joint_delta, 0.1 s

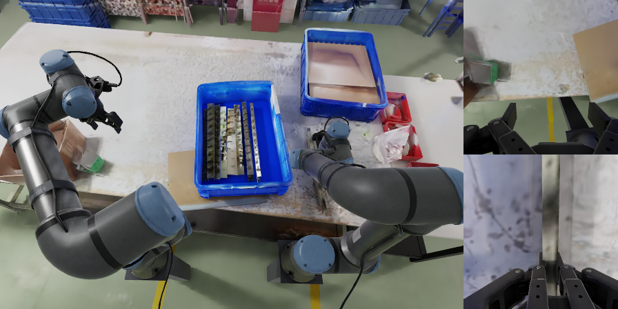R joints -88 -98 -132 -40 90 0, 411 -424 31, -1 1 -100, 3 -100 -1, 13. L joints -54 -77 -100 -93 90 44, 398 430 346, 0 0 -100, -17 -99 0, 87. Camera -125 -50 1085, 50 2 -87, 2 -100 -1

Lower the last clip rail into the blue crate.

R499552527423500499487
